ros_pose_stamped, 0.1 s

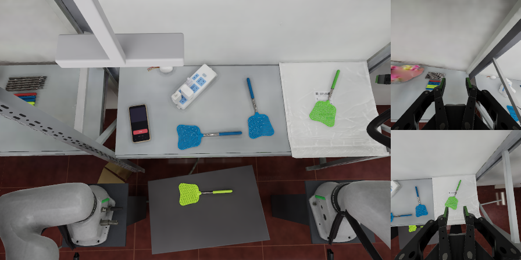R 358 -522 621, 43 0 -90, -1 -100 -1, 45. L 347 680 650, 84 -7 -54, 5 -98 21, 59. Camera 19 66 1364, 25 0 -97, -2 -100 0
right_pose: {position: {x: 0.3584, y: -0.5221, z: 0.6210}, orientation: {x: -0.975, y: 0.008, z: -0.222, w: 0.004}}
right_gripper: {position: 0.0450}
left_pose: {position: {x: 0.3472, y: 0.6802, z: 0.6498}, orientation: {x: 0.873, y: 0.075, z: 0.475, w: 0.082}}
left_gripper: {position: 0.0588}

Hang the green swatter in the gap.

right_pose: {position: {x: 0.3976, y: -0.5261, z: 0.5470}, orientation: {x: -0.979, y: 0.078, z: -0.189, w: -0.006}}
right_gripper: {position: 0.0453}
left_pose: {position: {x: 0.3549, y: 0.6689, z: 0.6357}, orientation: {x: 0.850, y: 0.193, z: 0.426, w: 0.242}}
left_gripper: {position: 0.0585}
